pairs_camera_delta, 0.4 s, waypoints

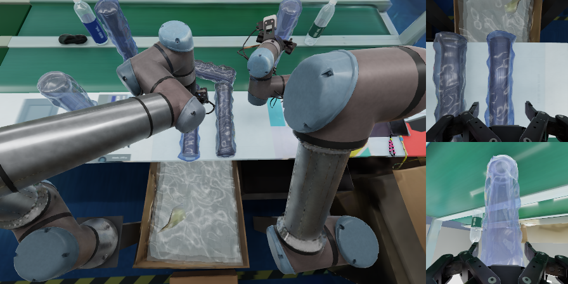R 276 -436 766, 43 -64 63, -88 -44 15, 88. L -94 -132 709, -3 36 93, -100 2 -4, 88. Camera 743, 3 -36 -93

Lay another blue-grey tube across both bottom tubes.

R: position x=+1 y=+8 z=+47 rotation rx=+0.1 ry=+0.0 rz=+0.0 | L: position x=+0 y=+0 z=+0 grip=-1
